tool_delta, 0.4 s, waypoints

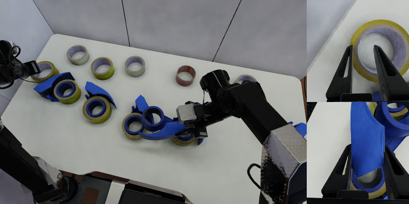R 75 555 171, -70 70 -12, -19 -1 98, 38. L -499 616 436, -24 74 62, 93 0 36, 30. Camera 690, 0 91 42, 100 0 0

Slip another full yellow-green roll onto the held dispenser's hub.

R500500500500500500462 L502487502503500497499
